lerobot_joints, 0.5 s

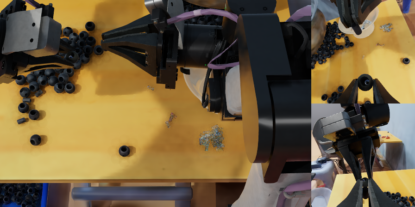R joints 2 94 25 70 -84 2, 268 -14 197, 7 100 0, 100 -7 -2, 6. L joints 0 86 54 -48 55 97, 272 55 156, 11 -82 -56, -96 6 -28, 16. Camera -150 -74 755, 50 0 -87, 0 -100 0
{"right_j1.pos": 1.8, "right_j2.pos": 94.1, "right_j3.pos": 25.0, "right_j4.pos": 70.1, "right_j5.pos": -83.9, "right_j6.pos": 2.1, "right_grip.pos": 7, "left_j1.pos": 0.4, "left_j2.pos": 85.6, "left_j3.pos": 53.6, "left_j4.pos": -47.6, "left_j5.pos": 55.5, "left_j6.pos": 97.4, "left_grip.pos": 18}

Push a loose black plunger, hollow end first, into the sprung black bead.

{"right_j1.pos": 1.8, "right_j2.pos": 94.1, "right_j3.pos": 25.0, "right_j4.pos": 70.1, "right_j5.pos": -83.9, "right_j6.pos": 2.1, "right_grip.pos": 0, "left_j1.pos": -0.1, "left_j2.pos": 88.1, "left_j3.pos": 57.0, "left_j4.pos": -52.5, "left_j5.pos": 54.2, "left_j6.pos": 96.9, "left_grip.pos": 0}
